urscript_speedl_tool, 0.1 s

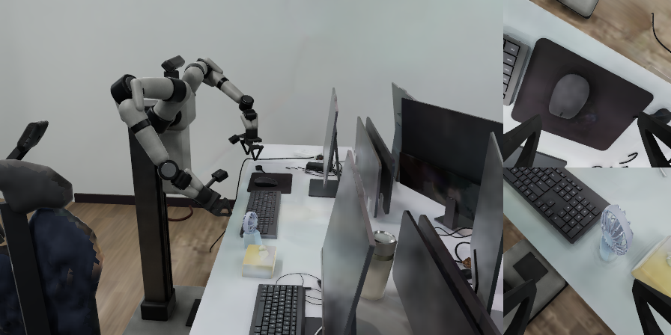R -105 666 1404, 55 70 44, 63 0 -78, 88. L -1 674 2018, 0 100 1, -40 -1 91, 89. Camera 822, 0 34 94, 100 0 0

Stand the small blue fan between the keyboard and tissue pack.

halt
